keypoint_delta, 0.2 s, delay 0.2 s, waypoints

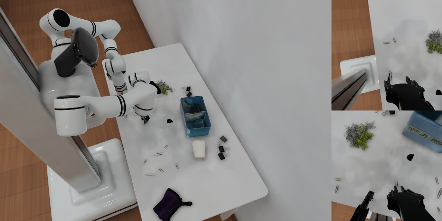R -119 1046 680, 0 100 0, 62 0 -78, 19. L -215 1032 751, 5 100 2, 98 -5 20, 62. Camera 1088, 0 82 58, 100 0 0

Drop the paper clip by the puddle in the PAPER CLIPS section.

R502532500502500499496500506 L500522498500501499500501500
